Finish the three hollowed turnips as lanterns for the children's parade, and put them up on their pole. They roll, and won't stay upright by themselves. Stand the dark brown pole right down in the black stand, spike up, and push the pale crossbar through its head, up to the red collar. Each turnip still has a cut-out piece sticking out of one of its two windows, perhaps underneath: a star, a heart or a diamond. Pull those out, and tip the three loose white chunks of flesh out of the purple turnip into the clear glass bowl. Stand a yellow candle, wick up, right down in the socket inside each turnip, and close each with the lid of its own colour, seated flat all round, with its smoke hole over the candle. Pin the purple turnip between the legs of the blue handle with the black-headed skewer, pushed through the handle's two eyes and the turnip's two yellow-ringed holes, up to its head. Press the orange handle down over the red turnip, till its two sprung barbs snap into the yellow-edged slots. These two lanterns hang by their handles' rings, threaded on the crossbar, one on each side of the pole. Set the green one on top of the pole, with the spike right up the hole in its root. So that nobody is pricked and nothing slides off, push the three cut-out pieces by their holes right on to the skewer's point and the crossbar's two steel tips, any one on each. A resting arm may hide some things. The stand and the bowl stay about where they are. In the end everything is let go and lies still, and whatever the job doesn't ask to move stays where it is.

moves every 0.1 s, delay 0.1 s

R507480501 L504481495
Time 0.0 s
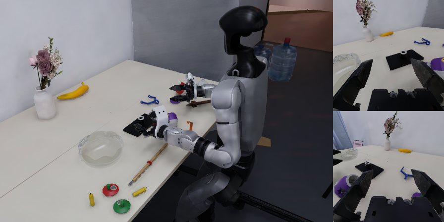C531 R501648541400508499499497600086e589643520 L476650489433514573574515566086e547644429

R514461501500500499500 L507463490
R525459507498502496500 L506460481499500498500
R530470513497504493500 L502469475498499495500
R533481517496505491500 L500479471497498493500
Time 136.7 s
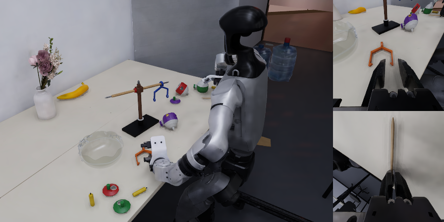C531 R563671568498594466507534594004e585606552 L489663454480541589598503521027e528613403

R498498503
R498498503
R498498503
R498498503
R498498502
R498498502
R498498502
R498498502
R498498502
R498498502
R498498502
R498498502
R498498502
R497500502
R497502502
R498504502
R498506501
R499504501
R500503501
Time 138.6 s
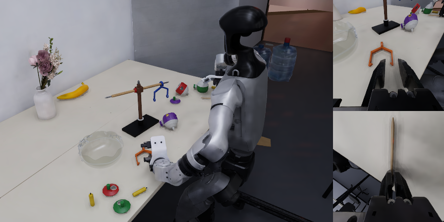C531 R562672568497594466507534594004e584607552 L489663454480541589598503521027e528613403

hold
hold
hold
hold
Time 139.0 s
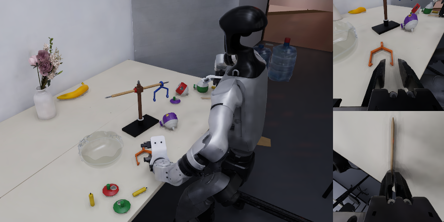C531 R562672569496594467507534594004e584607552 L489663454480541589598503521027e528613403

R500500500
R500499500
R500499500500500499517
R501499500500500499517
R500499501500500500513
R501501502
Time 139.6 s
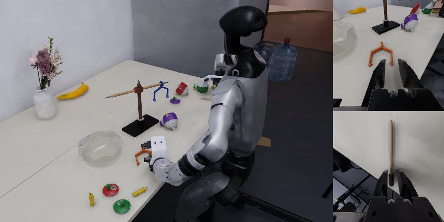C531 R562671568496594465507535593019e584607552 L489663454480541589598503521027e528613403

R501501502
R502501502
R501501502
R502486504
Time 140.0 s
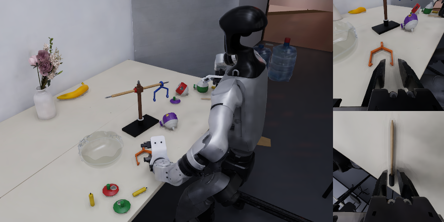C531 R562671568496593465507535593020e584606552 L489663454480541589598503521027e528613403

R502472506
R496469498500496502500
R490477491500492504500
R481487479498488510511
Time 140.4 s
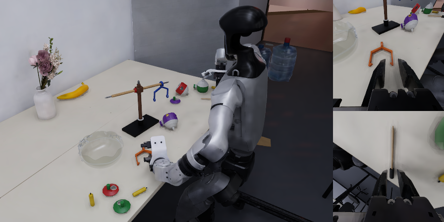C531 R562664569497594467504533594021e586602552 L489663454480541589598503521027e528613403

R472491473498487515511
R468494468497488519513
R465493467496489521508
R475493478496493516500
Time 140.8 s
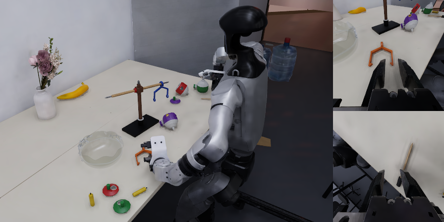C531 R555662560487592464486535593036e590600552 L489663454480541589598503521027e528613403

R474492478496497517508
R472493475495499519507
R467491469493501522511
R464489469493503523508
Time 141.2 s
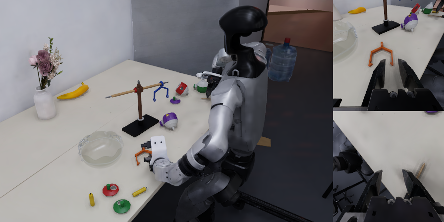C531 R548662552472586458476536590047e593600551 L489663454480541589598503521027e528613403

R465488470492508522510
R466488470491510522507
R466488471491512520510
R466488472491514519507
